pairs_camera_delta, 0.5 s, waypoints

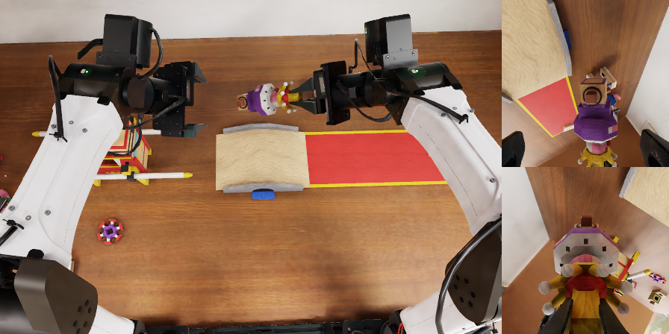R 83 -130 658, -75 -5 66, 14 96 23, 16. L -90 -116 651, 51 -7 86, 4 -99 -10, 75. Camera 793, 0 -36 -93

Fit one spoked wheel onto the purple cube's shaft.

R: position x=-21 y=+7 z=-27 rotation rx=-9.6 ry=-8.4 rz=+6.6 grip=-16 | L: position x=+12 y=-8 z=+4 rotation rx=-1.8 ry=+2.2 rz=-3.0 grip=-1
